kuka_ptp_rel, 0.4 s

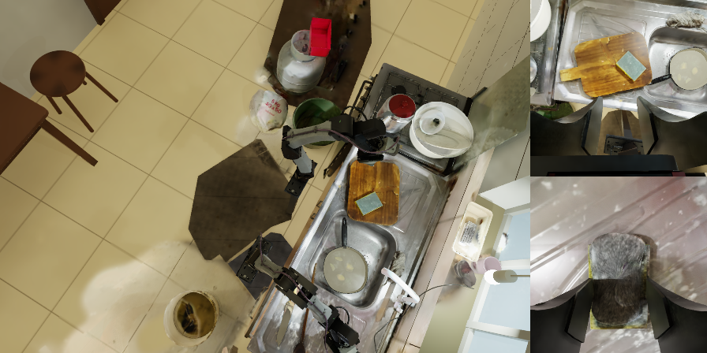R joints -10 125 74 5 14 14, 497 -349 21, 61 -35 -71, -49 -87 1, 64. L joints 24 70 106 -78 11 10, 238 309 414, 75 13 -65, 17 -99 -1, 44. Camera 111 -330 1638, -16 28 -95, 87 49 0

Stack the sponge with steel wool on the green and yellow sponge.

R: PTP_REL {A1 2.21, A2 -7.77, A3 -1.71, A4 -6.32, A5 -0.70, A6 -0.78}
R: GRIP(22.7)
L: GRIP(43.4)
